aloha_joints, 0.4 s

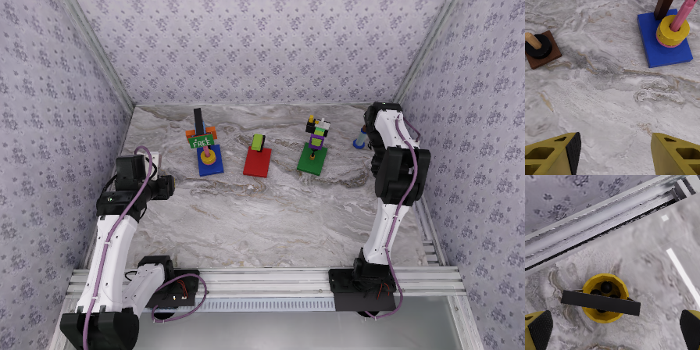R joints -7 121 102 -86 32 112, 337 -437 116, -28 -51 -81, -89 45 3, 85. L joints 0 49 51 -51 1 1, 249 311 199, 64 1 -77, 2 -100 0, 47. Camera -169 -1 957, 50 0 -86, 0 -100 -1
[-0.001, 0.862, 0.891, -0.896, 0.011, 0.011, 0.50, -0.127, 2.105, 1.789, -1.508, 0.558, 1.957, 0.91]

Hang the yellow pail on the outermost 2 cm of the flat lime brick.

[-0.001, 0.862, 0.891, -0.896, 0.011, 0.011, 0.50, -0.136, 2.112, 1.779, -1.441, 0.552, 1.955, 0.92]
